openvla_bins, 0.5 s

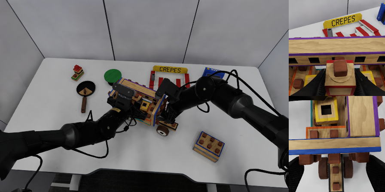R 73 45 623, -44 29 85, 47 -73 50, 77. L -31 14 637, 39 -35 85, 89 38 -25, 31. Camera 695, 0 -56 -83

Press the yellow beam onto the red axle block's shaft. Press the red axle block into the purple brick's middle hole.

128 128 128 128 128 128 93 128 128 128 128 128 128 0
